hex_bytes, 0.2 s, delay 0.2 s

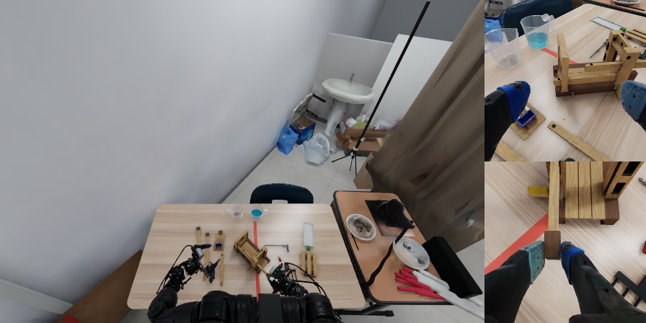R 143 1139 315, -54 65 53, 70 0 71, 13. L -131 1036 393, 79 20 58, 59 0 -81, 79. Camera 1221, 0 71 71, 100 -1 0

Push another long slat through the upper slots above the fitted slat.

82180382D800800800FFF800800800800800800244
